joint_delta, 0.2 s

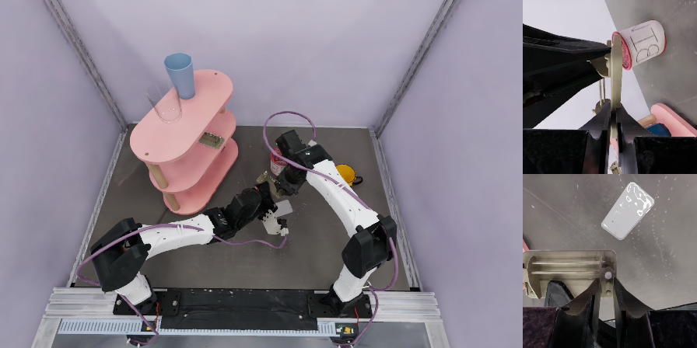R joints 28 99 96 -69 6 64, 324 -119 180, 30 6 -95, -57 -79 -23, 13. L joints -57 97 59 12 -13 93, 334 -68 179, 66 -62 -42, -21 39 -90, 3. Camera -108 -36 973, 53 -1 -85, 1 -100 2

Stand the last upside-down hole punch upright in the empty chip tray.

R499504501498497500487 L500500499510502498540
